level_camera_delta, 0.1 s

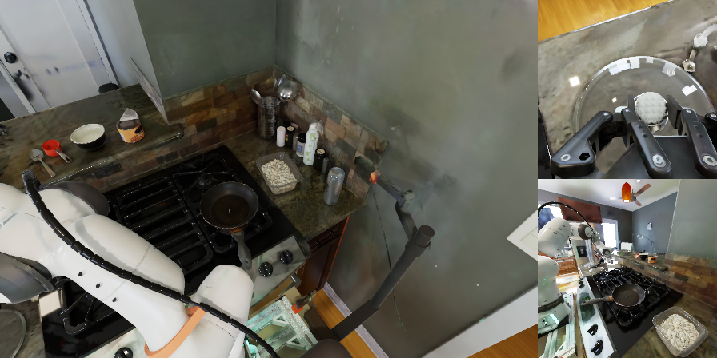R -758 837 205, 10 73 -68, -99 0 -14, 41. Camera 886, 0 73 69, 100 0 0

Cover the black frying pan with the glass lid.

R500486502500500500460
